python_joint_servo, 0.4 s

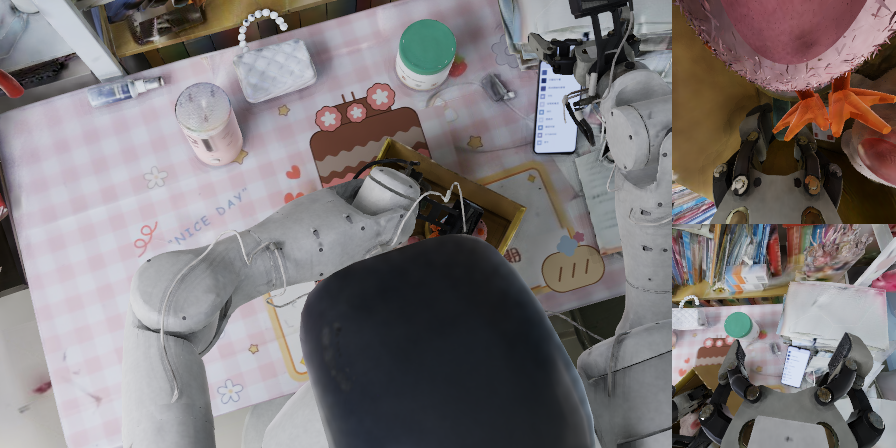R joints -87 -66 115 -122 -60 -2 68, 456 -424 255, 82 -6 -57, -8 -100 -1, 120. L joints 17 -98 19 -67 70 -34 -34, 343 -158 25, 16 -31 -94, -64 69 -34, 23. Camera 135 40 1337, 15 -6 -99, -34 -94 0
right.servo_j([-1.521, -1.150, 2.003, -2.123, -1.040, -0.039, 1.181])
right.gripper.move(0.120)
left.servo_j([0.296, -1.702, 0.324, -1.174, 1.214, -0.594, -0.600])
left.gripper.move(0.023)

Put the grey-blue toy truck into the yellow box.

left.servo_j([0.242, -1.659, 0.259, -1.287, 1.109, -0.625, -0.719])
left.gripper.move(0.036)
